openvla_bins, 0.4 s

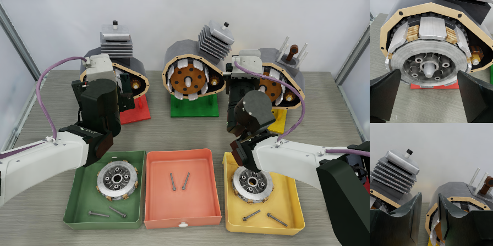R 147 -151 665, 11 -93 34, 98 5 -20, 22. L -214 -83 722, -25 -63 74, 97 -19 16, 84. Camera 709, 0 -60 -80

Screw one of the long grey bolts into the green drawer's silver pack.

100 152 123 101 121 100 58 116 141 116 115 137 114 233
